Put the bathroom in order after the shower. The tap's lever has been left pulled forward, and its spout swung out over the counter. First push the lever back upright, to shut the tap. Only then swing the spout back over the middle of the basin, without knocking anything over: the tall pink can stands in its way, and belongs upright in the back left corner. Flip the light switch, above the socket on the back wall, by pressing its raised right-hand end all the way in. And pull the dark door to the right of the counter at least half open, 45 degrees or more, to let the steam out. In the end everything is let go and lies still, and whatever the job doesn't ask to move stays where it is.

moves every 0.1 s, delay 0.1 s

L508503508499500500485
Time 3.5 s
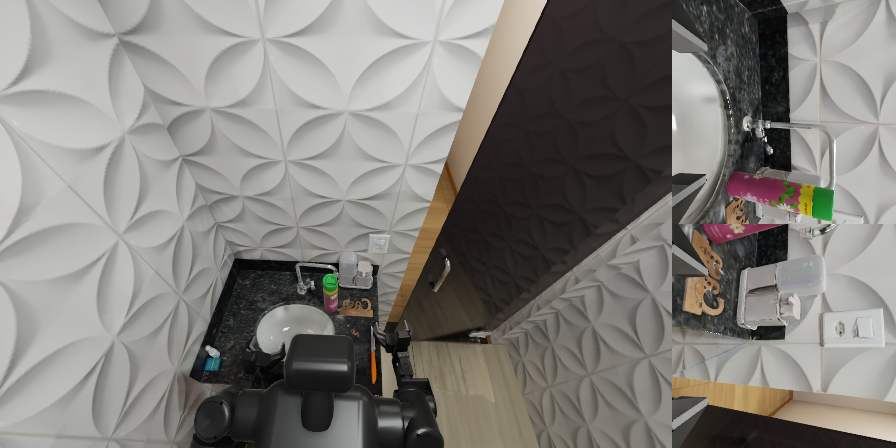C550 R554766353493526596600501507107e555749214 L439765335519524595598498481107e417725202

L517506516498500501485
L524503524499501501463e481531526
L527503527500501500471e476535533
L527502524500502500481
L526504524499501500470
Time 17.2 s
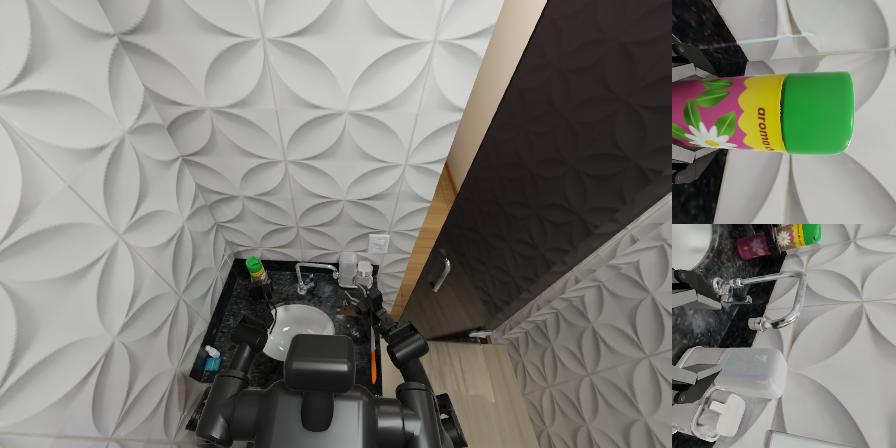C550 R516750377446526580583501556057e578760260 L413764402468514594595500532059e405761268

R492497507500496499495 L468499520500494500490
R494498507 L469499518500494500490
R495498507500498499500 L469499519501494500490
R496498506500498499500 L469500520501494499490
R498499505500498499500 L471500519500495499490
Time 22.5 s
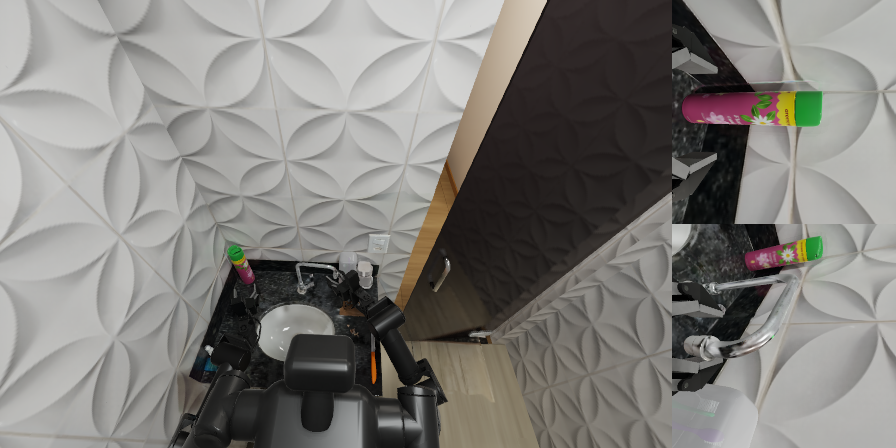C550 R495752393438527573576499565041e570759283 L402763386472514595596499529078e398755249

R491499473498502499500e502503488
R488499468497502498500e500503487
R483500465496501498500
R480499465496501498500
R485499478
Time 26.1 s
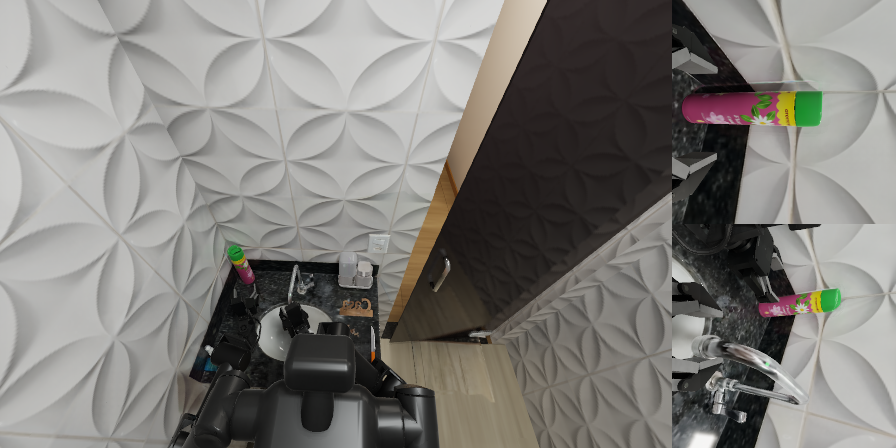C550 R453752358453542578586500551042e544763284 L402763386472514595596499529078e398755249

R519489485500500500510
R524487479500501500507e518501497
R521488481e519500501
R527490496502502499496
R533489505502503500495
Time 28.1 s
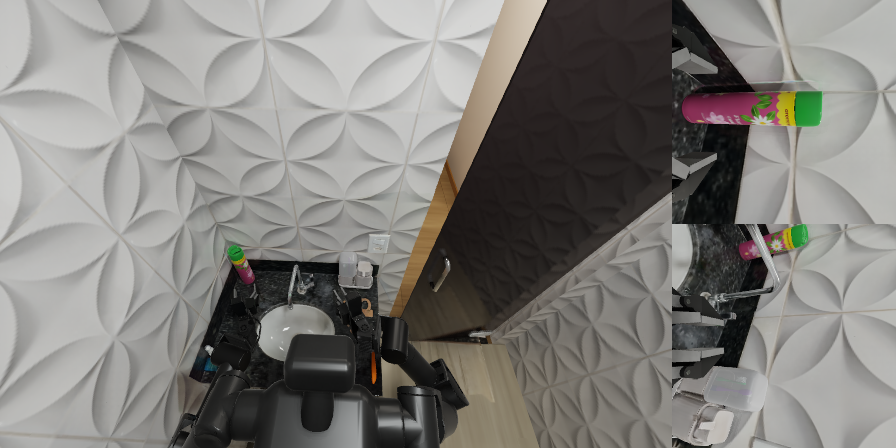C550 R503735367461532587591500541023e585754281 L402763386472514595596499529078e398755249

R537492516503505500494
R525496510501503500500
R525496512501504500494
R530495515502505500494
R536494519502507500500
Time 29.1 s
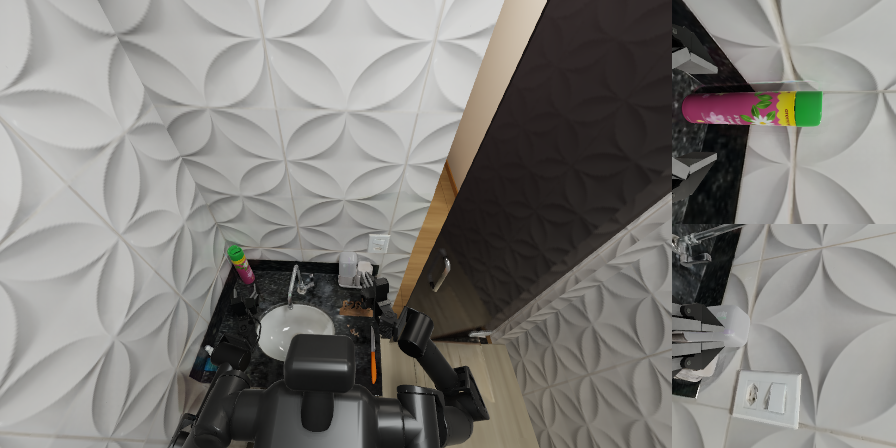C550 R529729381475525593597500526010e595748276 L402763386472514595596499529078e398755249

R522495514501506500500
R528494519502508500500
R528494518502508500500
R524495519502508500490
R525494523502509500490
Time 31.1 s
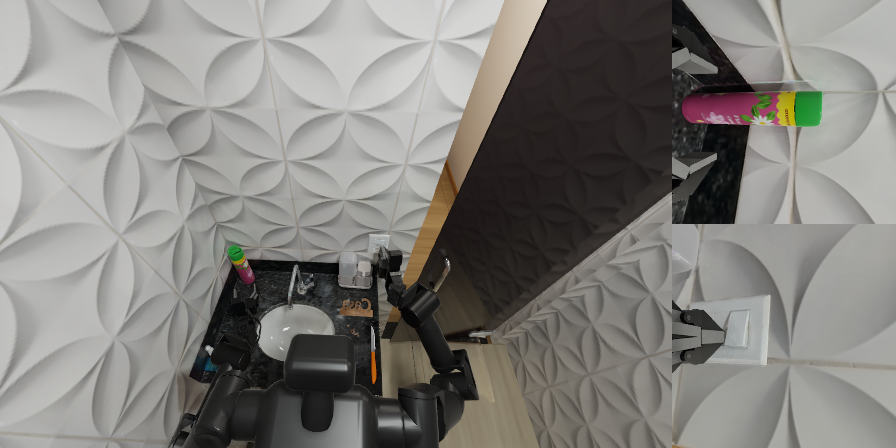C550 R548725409491522597600500509000e592745289 L402763386472514595596499529078e398755249

hold
hold
hold
R501499504
R501498506501501500500
R500498505
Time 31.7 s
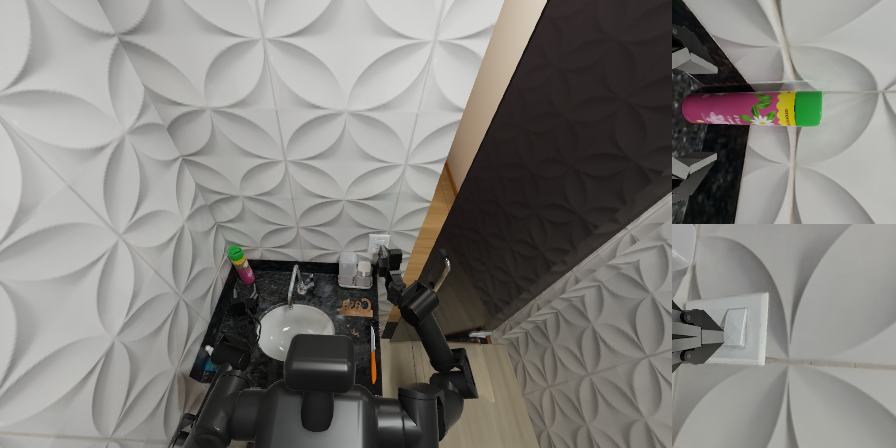C550 R548725410492521597600499509000e591745291 L402763386472514595596499529078e398755249

R500500504
R501500505
R501500504
R500499503
R500500503
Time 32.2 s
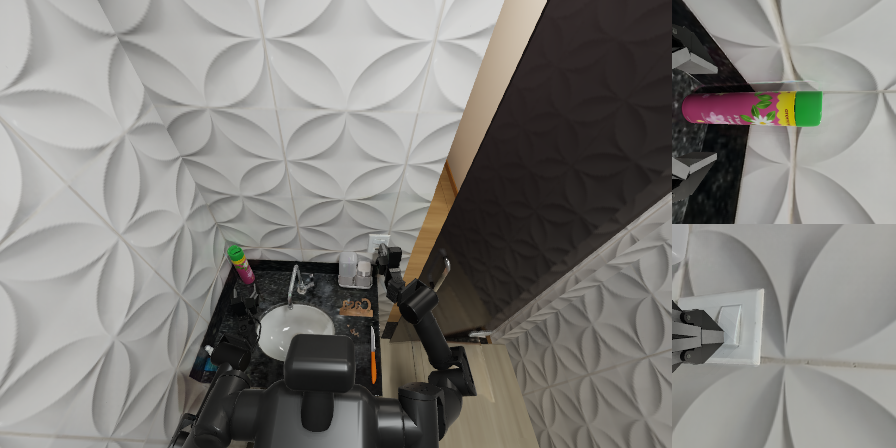C550 R548725412492521598600500508000e591745292 L402763386472514595596499529078e398755249

R500500503
R501500502
R501500502
hold
R500500502
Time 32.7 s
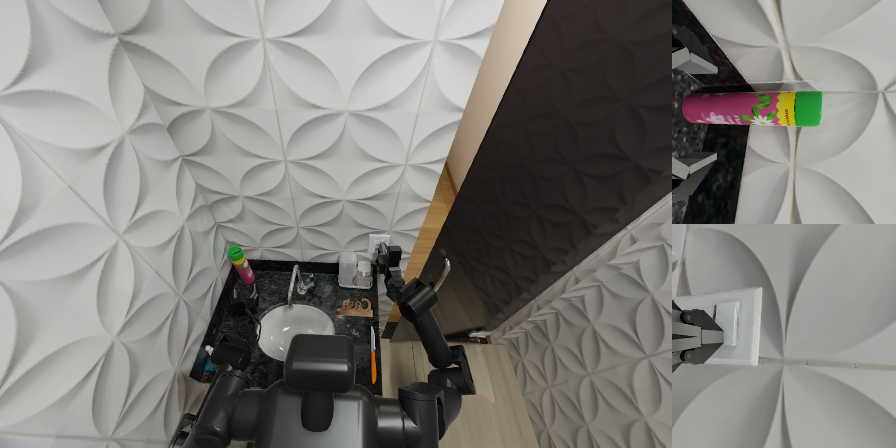C550 R548725413492521598600500508000e590745293 L402763386472514595596499529078e398755249

R500499502
R500499502
R500500500
hold
R500500499
R500500498
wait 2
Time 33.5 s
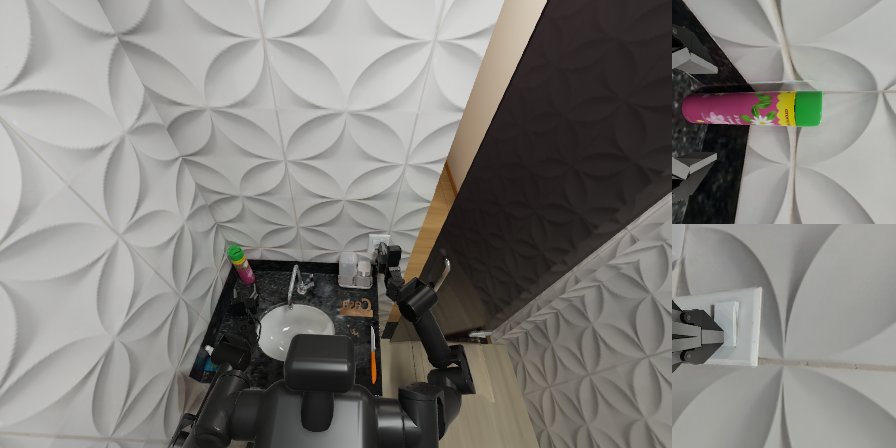C550 R548725414492521597600500508000e590745292 L402763386472514595596499529078e398755249

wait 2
R505501487500500500514
R509503475500500500507
R515507469500501499509
R517510468
R518511468
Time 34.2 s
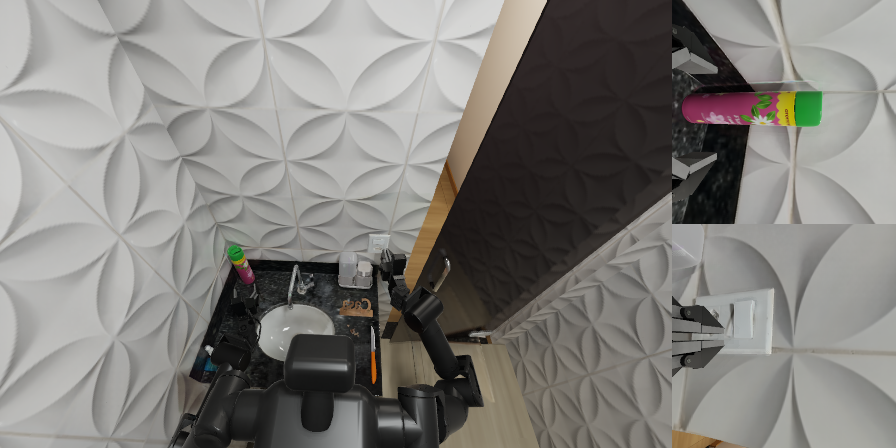C550 R552726404492520598600500508009e594746284 L402763386472514595596499529078e398755249

R524513474500506500507
R530514480500511500506
R529515484500512500500
R530514486500511499507
R531515487500511500506
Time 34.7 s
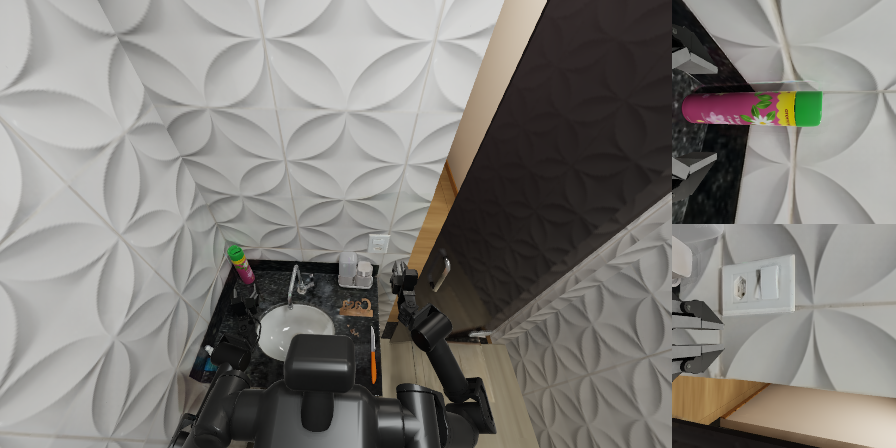C550 R565731394506519598600499494016e598747269 L402763386472514595596499529078e398755249

R533515488501512500505e491509478
R519510493500507500500e492507487
R519511492500507500506
R529510490501510500506
R533516488500512500500
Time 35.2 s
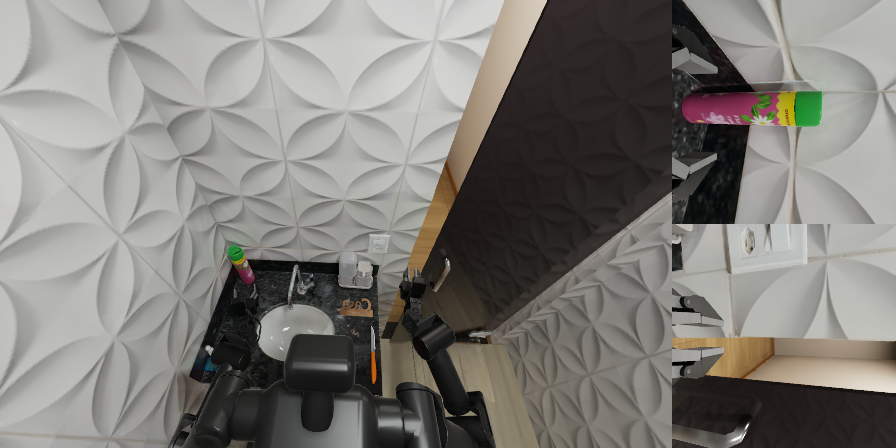C550 R579736389522517596597499477024e595750260 L402763386472514595596499529078e398755249

R521511493500508500500
R520511493500507500506
R529512490501510500506
R535516488500512500500
R521511492500507500500
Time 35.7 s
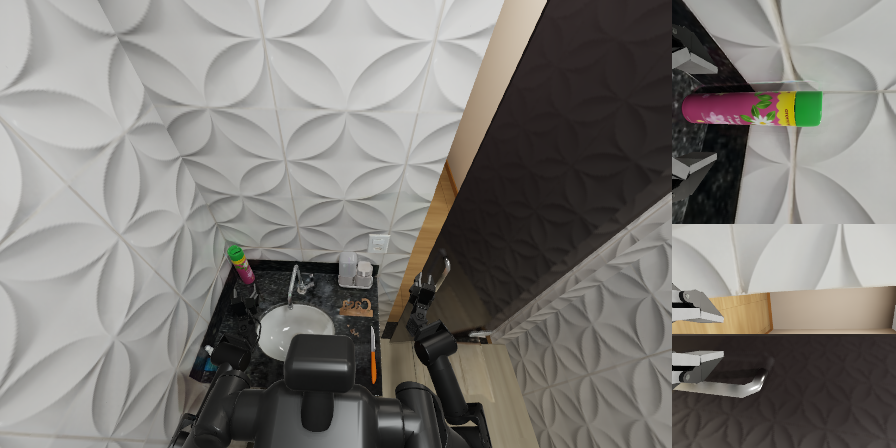C550 R593741385539515591592499461031e593751255 L402763386472514595596499529078e398755249

R521511493500508500506
R527513492501511500506
R528514492501511500505
R517510495500507501500
R512510501499503501500e493505502
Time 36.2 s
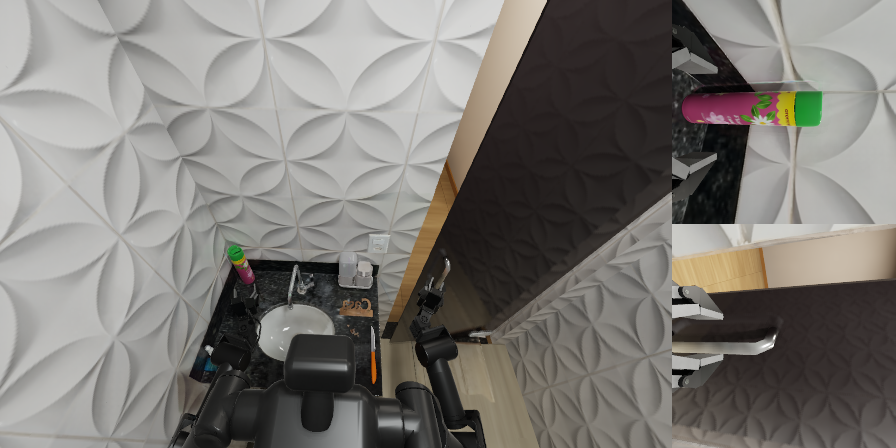C550 R604746382552514584585500447037e590753252 L402763386472514595596499529078e398755249

R511511505
R511511505500501500500
R509509504
R506509504
R504507504500501500500
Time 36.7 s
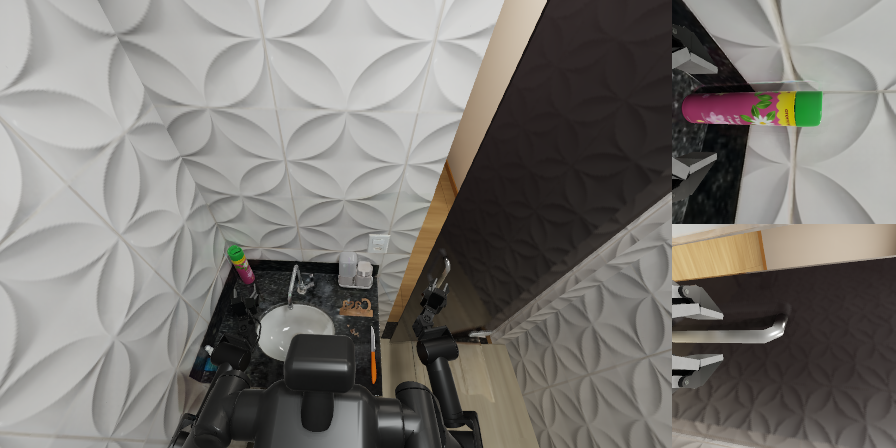C550 R610751384554514583584500445037e588754253 L402763386472514595596499529078e398755249

R504506503
R504506503
R504506503
R503505503
R501503502
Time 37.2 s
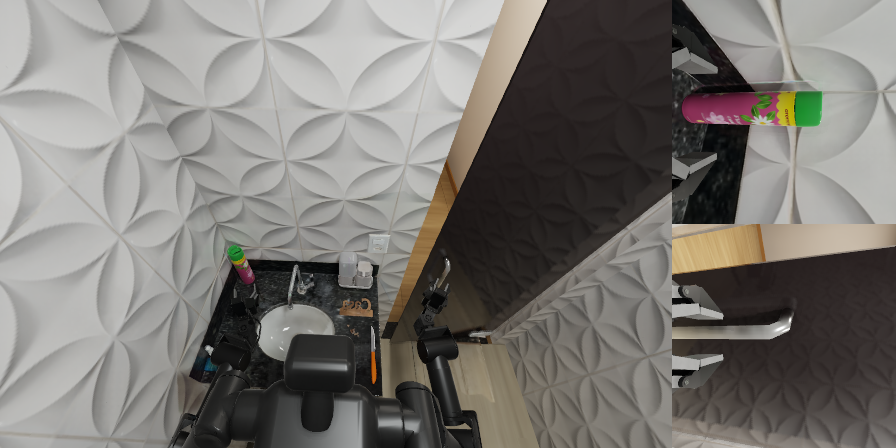C550 R612753385555514582583500444037e588755254 L402763386472514595596499529078e398755249

R500502501
hold
hold
hold
hold
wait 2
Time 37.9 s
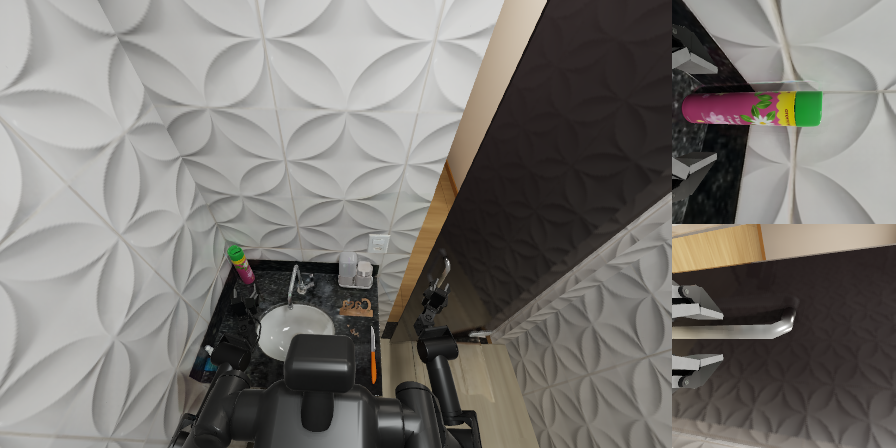C550 R612754385555514582583500444037e587755254 L402763386472514595596499529078e398755249

hold
R502500505
R504501509
R507502517
R509503522500501500500
R511502523
R510501522
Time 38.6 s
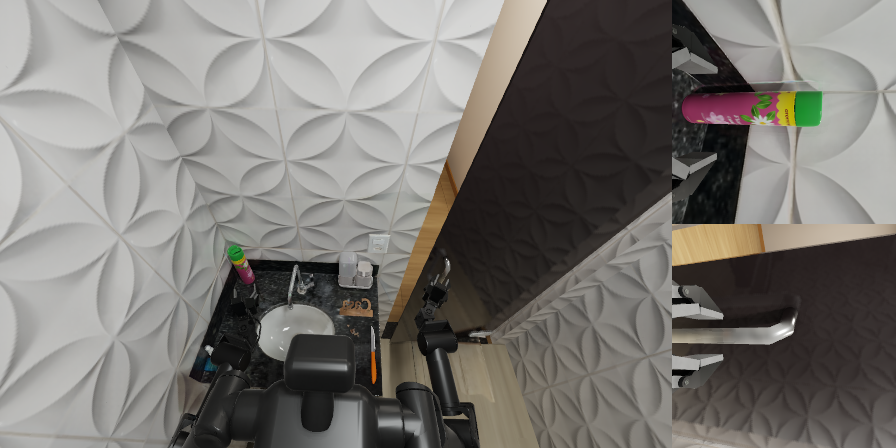C550 R615755392556514582583499444037e587755261 L402763386472514595596499529078e398755249

R511501520501501500495
R512501518501501500495
R507501510500500500494
R503499503500500500494
R500499501500500500494
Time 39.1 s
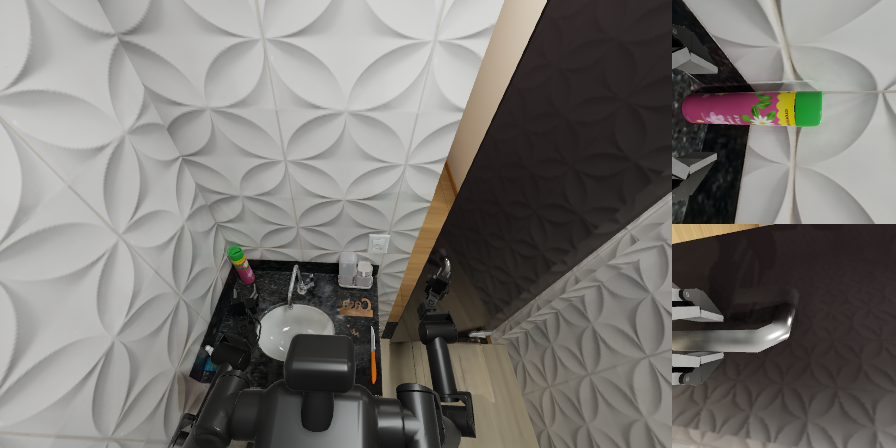C550 R619756400556514582582500443032e587755269 L402763386472514595596499529078e398755249

R500500500500500500494
R500500500500500500494
R501500500500500500494
R500500500500500500494
R500500500500500500494
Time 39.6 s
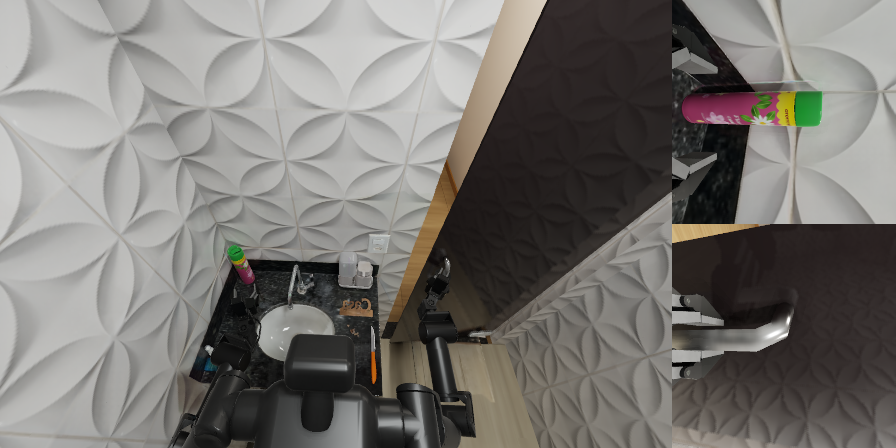C550 R619756400556514582582500443023e587755269 L402763386472514595596499529078e398755249

R500500500500500500494
R500500500500500500494
R500500500500500500494
R500500500500500500495
R500500500500500500495
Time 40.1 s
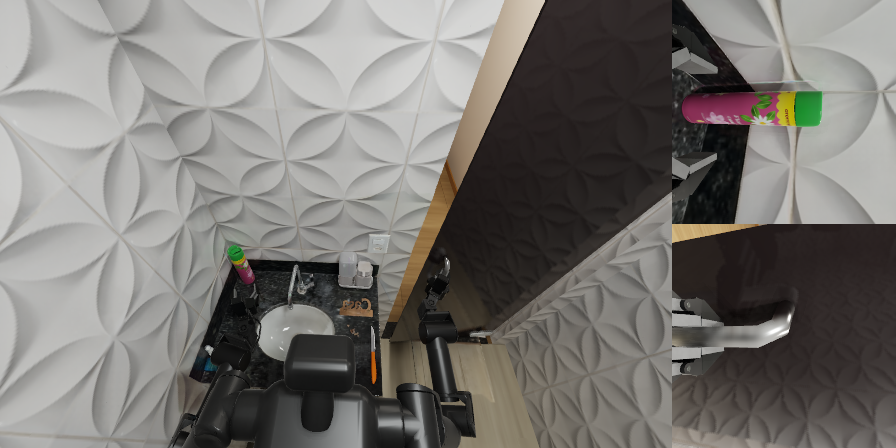C550 R619756400556514582582500443018e587755269 L402763386472514595596499529078e398755249

R500500499500500500507
R500500497
R501500493
R502500489500499500500
R502500484500498500500
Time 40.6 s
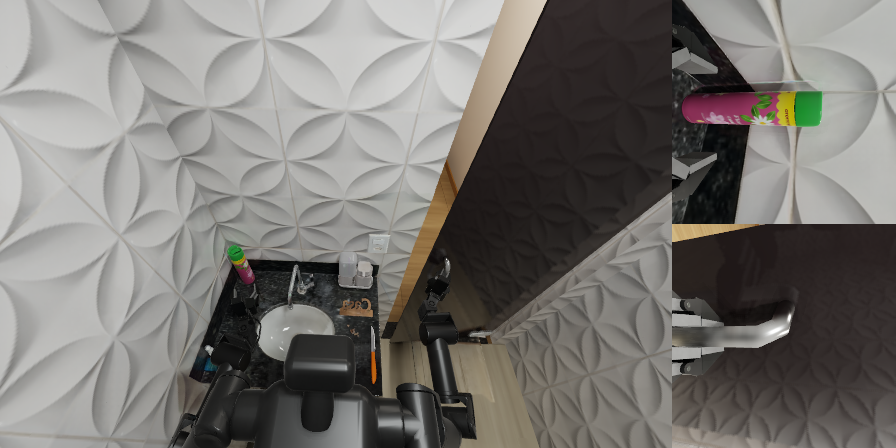C550 R620756399556514582582500443018e588755267 L402763386472514595596499529078e398755249

R503501481
R504501477500498500500
R505501475500497500500
R507501470499497500500
R508501467499497500500
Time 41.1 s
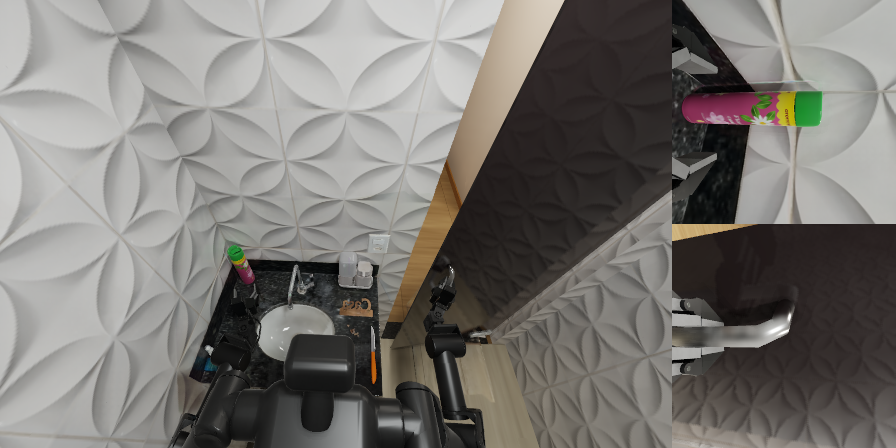C550 R621756389552514584585500447019e590753255 L402763386472514595596499529078e398755249

R510501466e498494465
R510501466500498499500e496494466
R511501467500498500500
R512501466500498500500
R513501467500498500500
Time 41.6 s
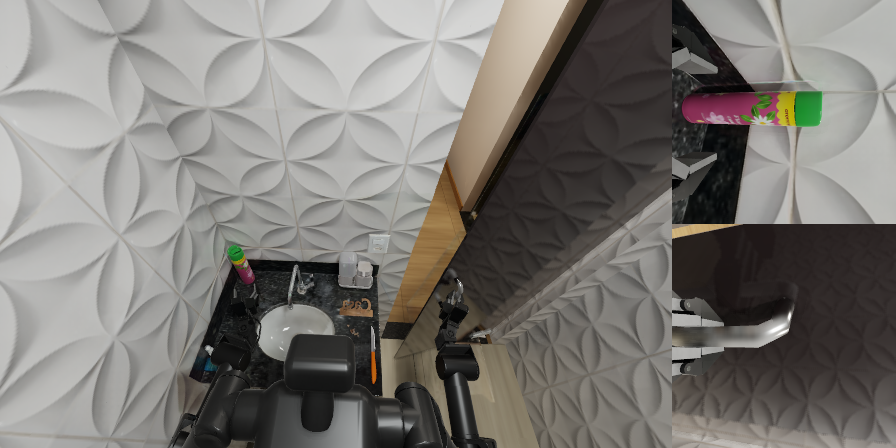C550 R625756373547514587588500452019e591749239 L402763386472514595596499529078e398755249

R514501466500498500500
R515501467499498500500
R516501466499499500500
R517501467500499499500
R518501467500498499500
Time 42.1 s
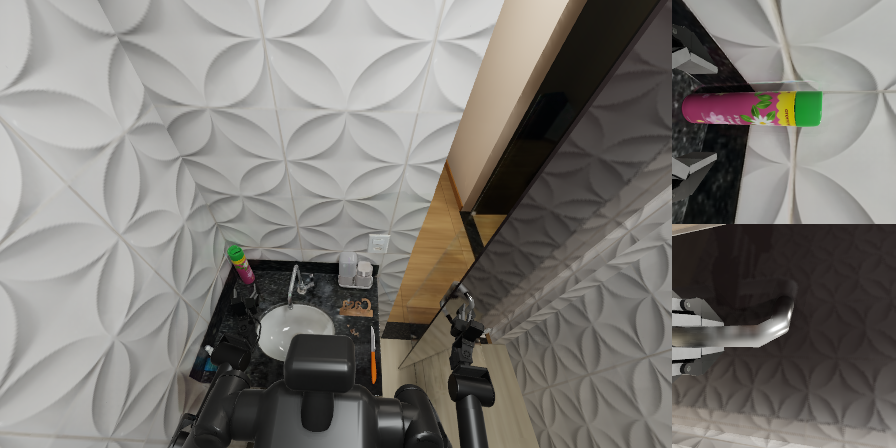C550 R631756358542514590591501458019e589743225 L402763386472514595596499529078e398755249

R518501468
R519501467499499500500
R520501467499498500500
R521501468
R521501468500499499500e490492486
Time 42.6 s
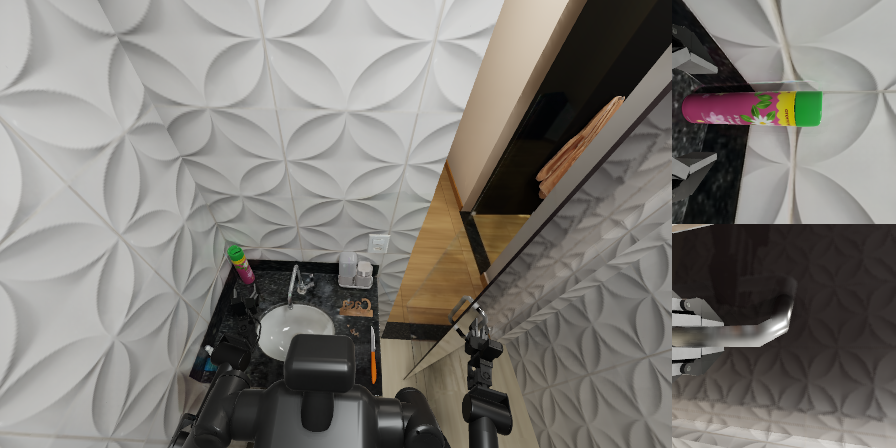C550 R639756344536514592593501463019e586736214 L402763386472514595596499529078e398755249

R522501469500498499500
R523501469
R524501469499500500500
R524501469499499500500
R525501469499499500500
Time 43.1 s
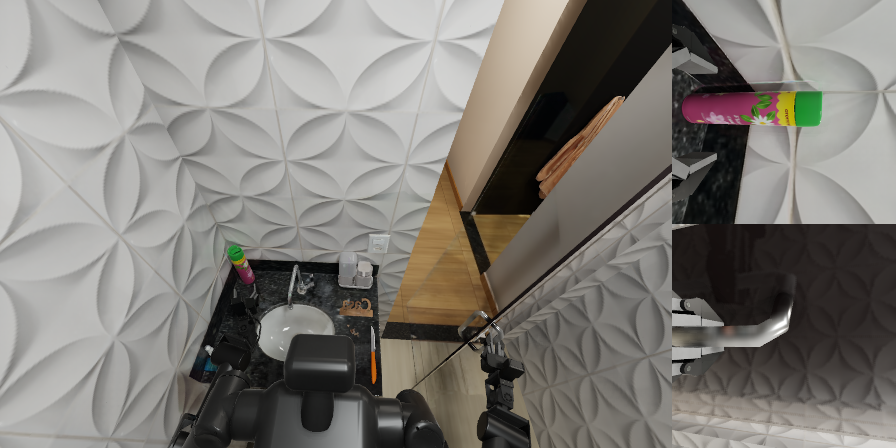C550 R647756331531513594595501469019e583732209 L402763386472514595596499529078e398755249

R526501470499499500500
R526501471499499499500
R527501471500499499500
R527501472500499500500
R527501474499499500500
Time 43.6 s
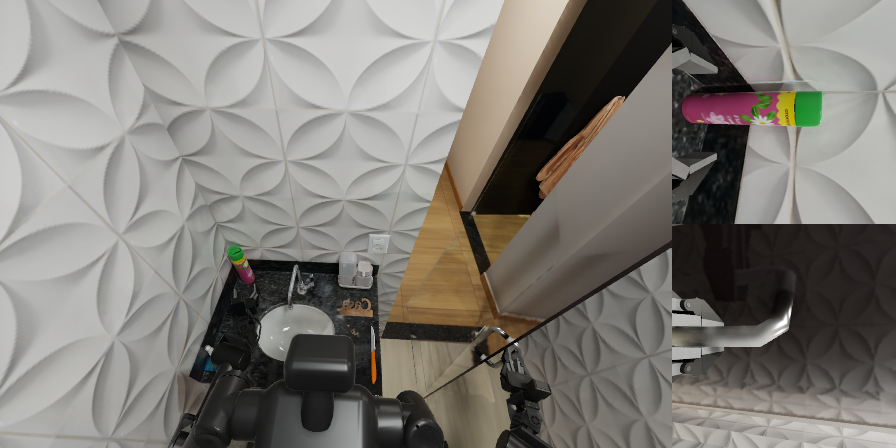C550 R658756318526513596597501474019e584729207 L402763386472514595596499529078e398755249

R527500475499499499500
R525500477499499499500
R524500479500499500500
R520500483
R518499486500499500500
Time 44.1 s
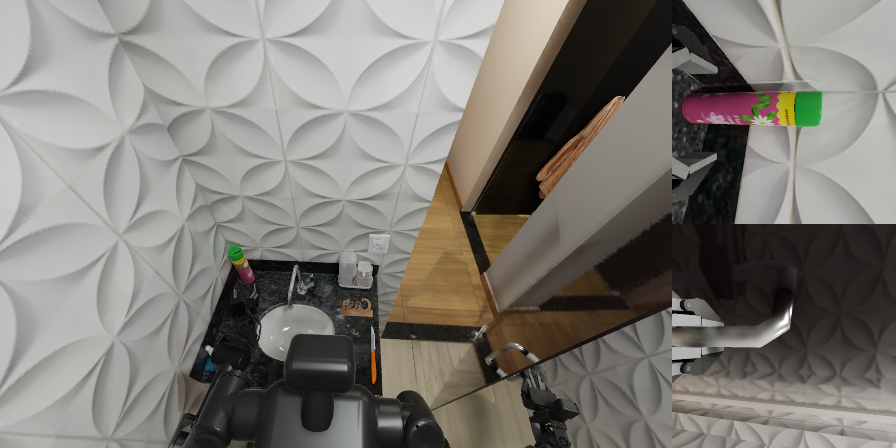C550 R670756307522514596597500477018e588728209 L402763386472514595596499529078e398755249

R513499490
R511499492
R508499495500499499500
R505499497
R503499499500500500525
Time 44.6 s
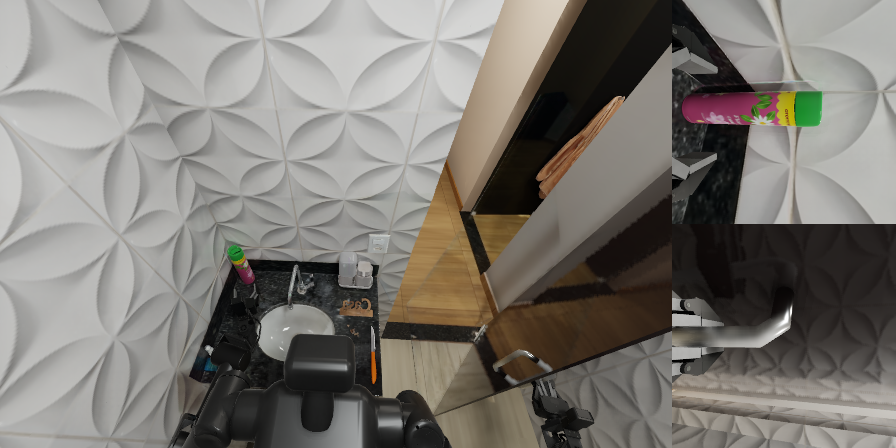C550 R675757302521514597598500479018e591727210 L402763386472514595596499529078e398755249

R501499500500500500525
R501499500500500500518
R501499500500500500505
hold
hold
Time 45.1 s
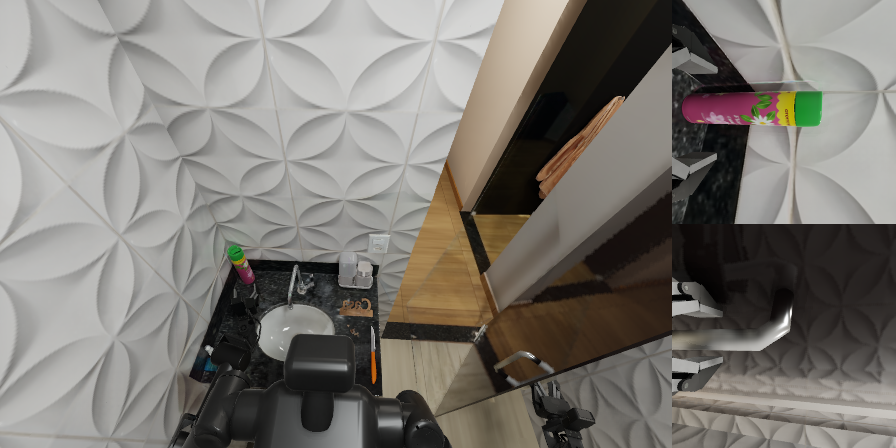C550 R675757302520514597598500479042e590727210 L402763386472514595596499529078e398755249

hold
R497490486
R494480473
R493476464499501499506
R492476464499501499506
R495486478e488494489
R499496492e495501497
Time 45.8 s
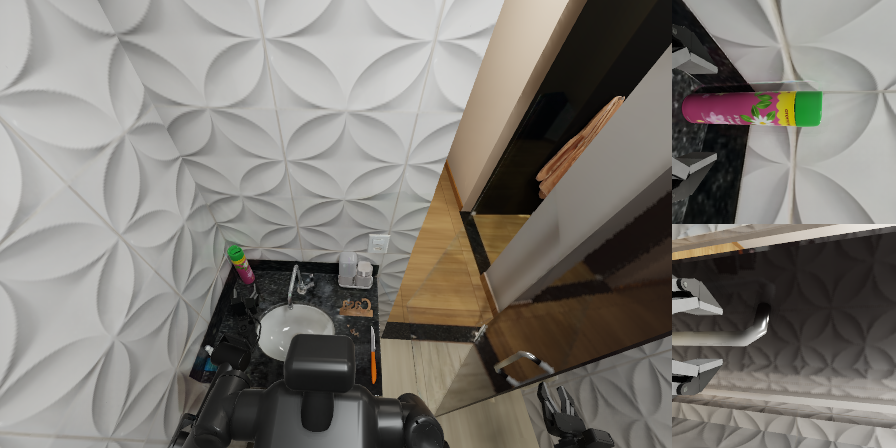C550 R673747290521514597598500479047e586722203 L402763386472514595596499529078e398755249

hold
hold
hold
hold
hold
